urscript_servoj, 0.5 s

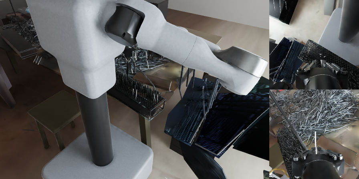R joints -17 27 -37 120 77 -41 -1, 390 -31 754, 24 66 -72, 77 -58 -27, 3. L joints -25 -52 74 -127 -6 21 54, 250 -39 757, -7 -36 -93, -45 84 -29, 15. Camera -432 -549 1324, 63 46 -63, 60 -80 0
servoj([-0.3005, 0.4791, -0.6433, 2.0878, 1.3472, -0.7192, -0.0254]) # right
rq_move(245) # right
servoj([-0.4433, -0.9151, 1.2840, -2.2214, -0.1059, 0.3669, 0.9482]) # left
rq_move(212) # left

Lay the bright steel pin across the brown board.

servoj([0.0685, 0.7154, -0.9899, 1.9171, 1.8725, -0.7110, 0.4529]) # right
rq_move(255) # right
servoj([-0.4427, -1.0786, 1.3414, -2.1397, -0.0839, 0.4557, 1.0153]) # left
rq_move(208) # left
